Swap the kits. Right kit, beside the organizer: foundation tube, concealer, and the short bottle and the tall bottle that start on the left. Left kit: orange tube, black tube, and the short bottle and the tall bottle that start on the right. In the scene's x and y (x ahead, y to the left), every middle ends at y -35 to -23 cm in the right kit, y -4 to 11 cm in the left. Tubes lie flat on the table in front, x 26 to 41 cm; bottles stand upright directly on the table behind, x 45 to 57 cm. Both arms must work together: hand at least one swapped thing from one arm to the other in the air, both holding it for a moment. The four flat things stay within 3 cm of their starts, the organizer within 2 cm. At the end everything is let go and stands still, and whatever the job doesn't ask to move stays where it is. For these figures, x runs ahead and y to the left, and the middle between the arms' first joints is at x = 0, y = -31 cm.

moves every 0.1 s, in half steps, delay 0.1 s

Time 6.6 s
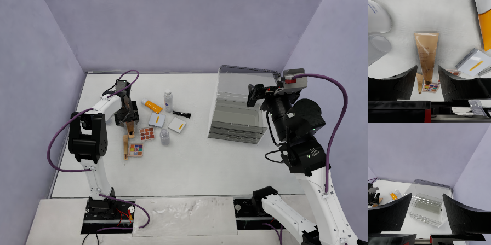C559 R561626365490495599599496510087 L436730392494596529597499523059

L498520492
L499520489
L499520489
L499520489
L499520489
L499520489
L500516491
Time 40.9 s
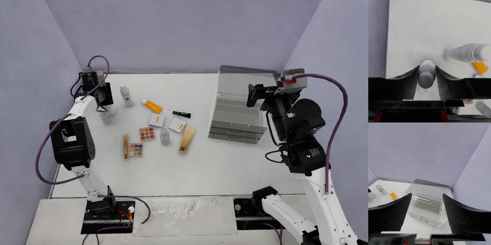C559 R561626365490495599599496510087 L408712414489571570599499516045

L500512500
L500512500
L500512500
L500512500
L500512500
L499512498
L499512498
L499512498
L501502497500498500490
L499490498503498501490
L501476497
L501462497504498500490
L511442491507502501490
L523424487510504501490
L560406472520510503490
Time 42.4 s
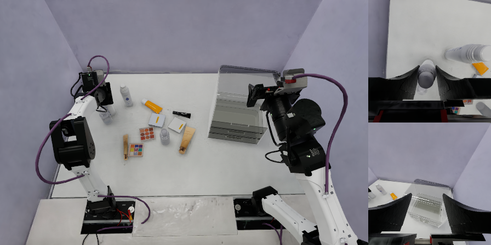C559 R561626365490495599599496510087 L408712414489570570599499516045

L595390461529518502490
L638378456542526502490
L663372465551532501490
L674378484553532496490
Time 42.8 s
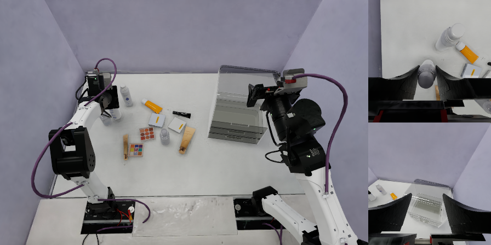C559 R561626365490495599599496510087 L418708407494570572600499509045

L677388498549532494490
L677402519539530492490
L677416528531530490490
L675428543520528491490
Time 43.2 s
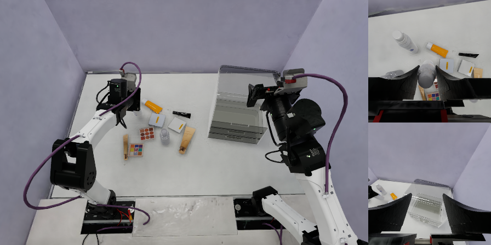C559 R561626365490495599599496510087 L450699402514558580599499483045

L674434562514526492490
L664440574507522496490
L655452565499520498490
L638464559492516502490
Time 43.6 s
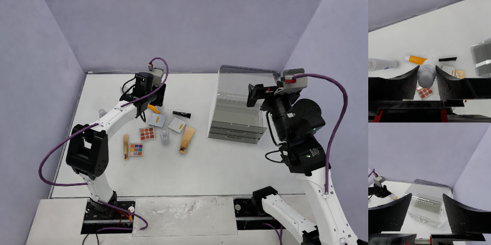C559 R561626365490495599599496510087 L478698410529558576594499465045

L624476550489514504490
L606484540486512508490
L593490531486510508490
L574494518488508507490
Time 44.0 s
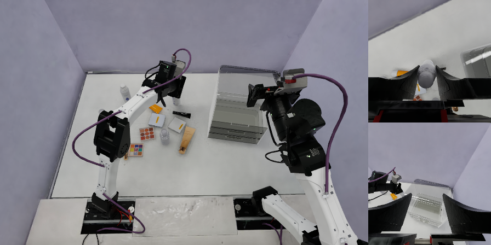C559 R561626365490495599599496510087 L496700419534563570590499457045

L561496512489508506490
L545506503491506505490
L539512501495506503490
L528510496
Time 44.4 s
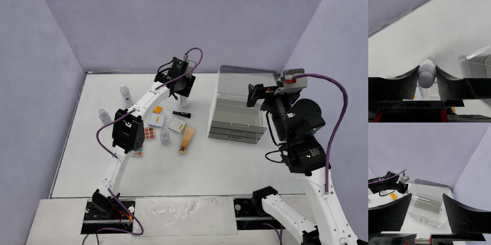C559 R561626365490495599599496510087 L506707425534570563589499454045

L524498494
L520488496505502497490
L520494496505502497490
L519496494
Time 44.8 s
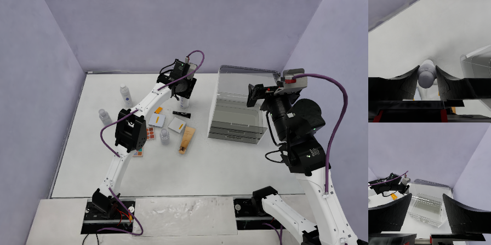C559 R561626365490495599599496510087 L507712425533572561588499453045

L518498492
L516498487
L512498484
L512498484
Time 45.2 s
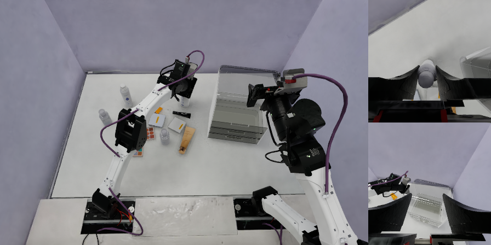C559 R561626365490495599599496510087 L508712426534570563588499453045

L511498483
L511498483
L511498483
L511498483
L511500483
L511498483
L511498483496502502523
L510498481496502502523
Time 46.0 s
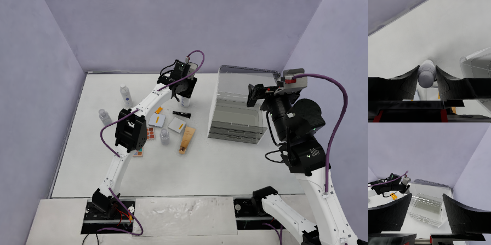C559 R561626365490495599599496510087 L508712427534570563588499453045

L510498481496502502521
L507498484
L505496488
L503494489
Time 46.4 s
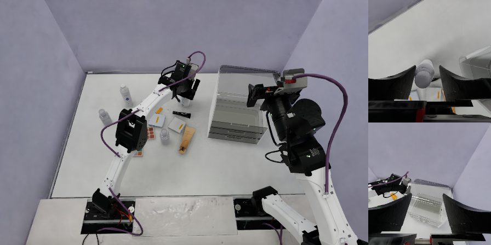C559 R561626365490495599599496510087 L509712426534570562588499452066

L503494489
L503494489
L503494489
L503480489500500500500
L503466489504500498500
L500450488505500497500
L498436488507500496500
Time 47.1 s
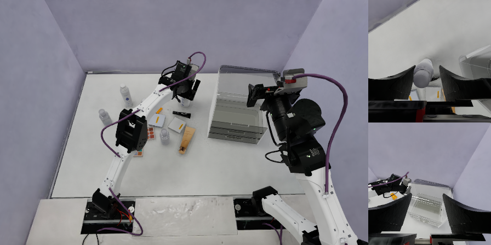C559 R561626365490495599599496510087 L509713425534571562588499452066

L492418482511504494500
L485402474512508493500
L479406470518526495500
L478408478527544494500
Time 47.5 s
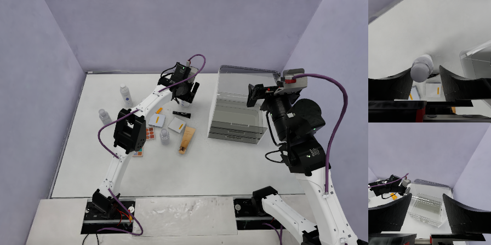C559 R561626365490495599599496510087 L507713420534574558587500450066

L476432481532566496500
L467454493537580496500
L461470499539590497500
L465476499542598497500
